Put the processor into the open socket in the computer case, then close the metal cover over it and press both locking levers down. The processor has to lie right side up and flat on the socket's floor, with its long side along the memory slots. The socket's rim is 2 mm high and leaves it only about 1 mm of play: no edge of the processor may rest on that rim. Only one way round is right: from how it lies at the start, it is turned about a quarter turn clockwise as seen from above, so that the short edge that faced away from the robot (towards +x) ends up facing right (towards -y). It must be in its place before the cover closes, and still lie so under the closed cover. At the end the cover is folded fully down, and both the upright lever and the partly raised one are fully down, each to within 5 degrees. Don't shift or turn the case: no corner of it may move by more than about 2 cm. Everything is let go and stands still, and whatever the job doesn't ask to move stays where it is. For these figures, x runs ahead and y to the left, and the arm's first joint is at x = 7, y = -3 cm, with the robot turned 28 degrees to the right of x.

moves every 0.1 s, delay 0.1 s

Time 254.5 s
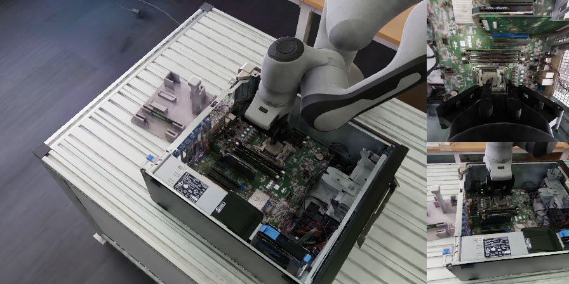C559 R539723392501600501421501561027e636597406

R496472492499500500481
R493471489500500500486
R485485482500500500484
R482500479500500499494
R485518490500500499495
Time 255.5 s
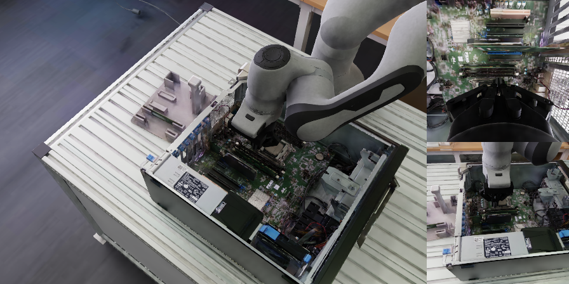C559 R530724387501600500421501561001e627595396

R498508501
R499505499
R499503499
R499503500
R498503500
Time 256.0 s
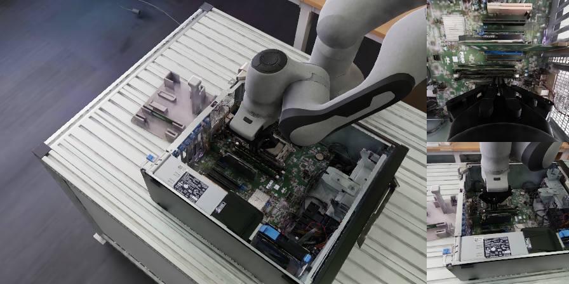C559 R530727387500600499421501561001e624595393

R498502500
R498502500
R498502500
R498502500
R498502500
R498502500
R498502500
R498502500
R498502500
R498502500
R498502500
R498502500
R499495500
R499487500
R496480510502500498499
R495480521504500497499
R492480533506501495499
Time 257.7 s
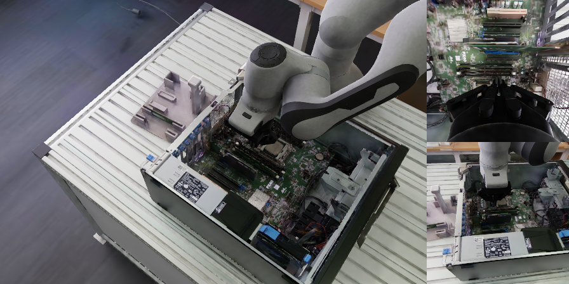C559 R529722389502600501420501561001e626594396

R492479537507500494499
R503484537507500494499
R513490534505500496499
R521496522504499498499
R520496511503500499499
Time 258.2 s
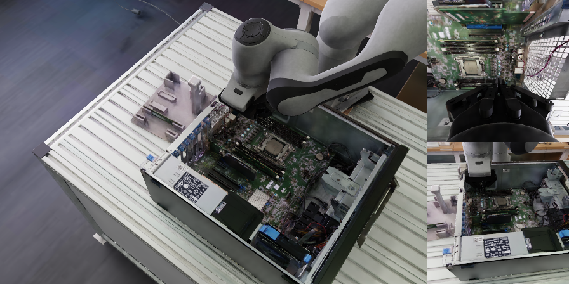C559 R530716407510599512421501561001e628596396

R517497496
R514497491
R517498487
R520499486e525514524
R522504486e529525520
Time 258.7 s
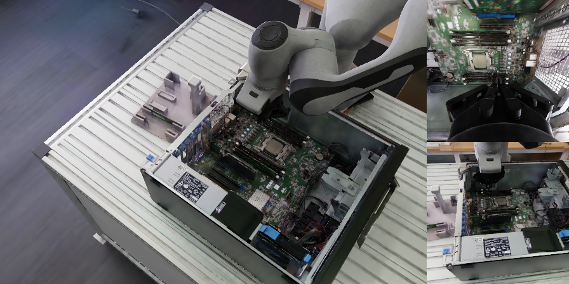C559 R539715404511598513421501561001e639601406

R521510487
R518517490
R515519490e507508505
R510519493
R506518495
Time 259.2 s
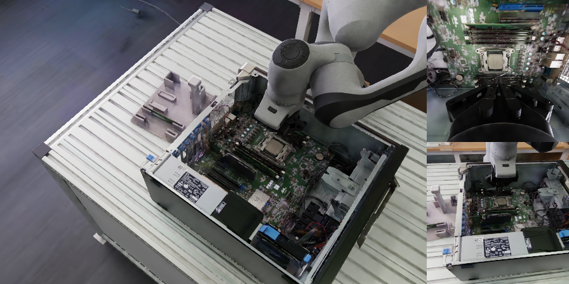C559 R549721398511598514421501561001e648609412

R502514497
R499510499
R499506499
R500504499
R500503499
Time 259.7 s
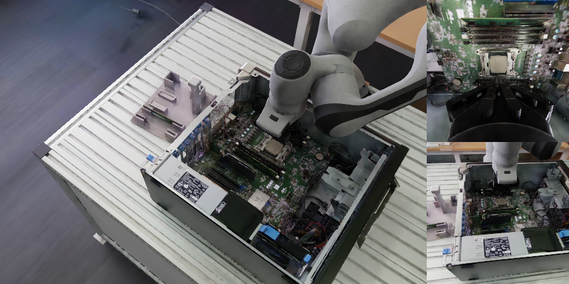C559 R550727397511598514421500561001e647608409

R500503499
R500503499
R500503499e501504497
R500503499e501504497
R500502499
R500502499
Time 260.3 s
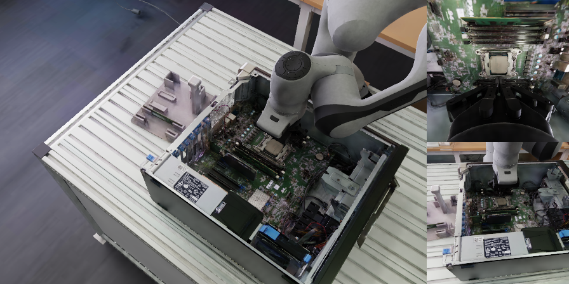C559 R550727397511598514421500561001e647608409

R500503499
R500503499
R500502499
R500502499
R500502499
R500502499
R500502499
R500502499
R500495499
R500487499
R498478498500500500514
R498475498500500500511
R495466494500500500540
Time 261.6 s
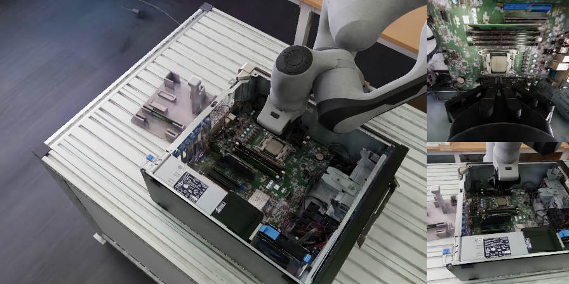C559 R550722396511599513421500561009e649609413

R492458490500500499531
R492455488500500499540
R492459490501500499540
R494470495501500500540
R496479496500500500540
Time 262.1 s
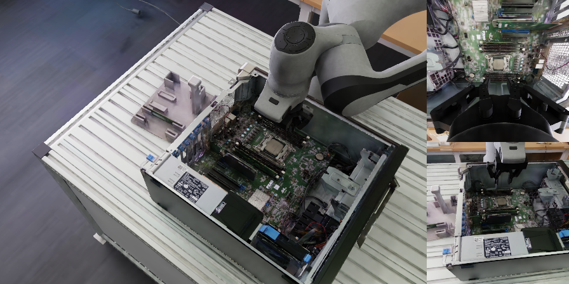C559 R546703391511599513421500561047e651612416

R499491499500500500534
R500496501500500499524
R500499501501501499515
R499499501500500500506
hold
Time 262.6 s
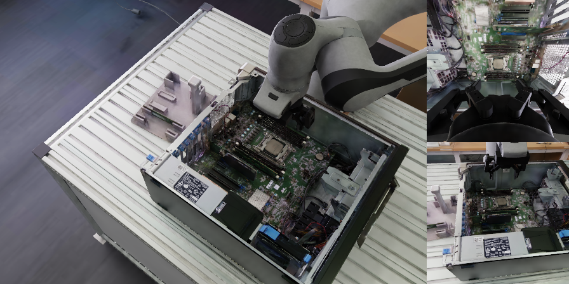C559 R545699391511599513421501561085e652612415

hold
hold
hold
hold
hold
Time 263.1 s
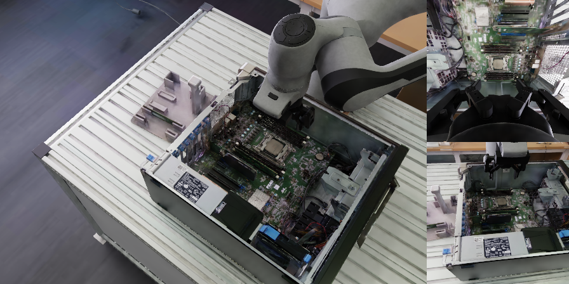C559 R545699391511599513421501561085e652612415

hold
hold
hold
hold
hold
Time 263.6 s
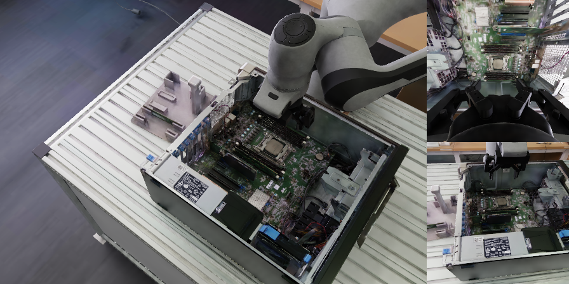C559 R545699391511599513421501561085e652613415

hold
hold
hold
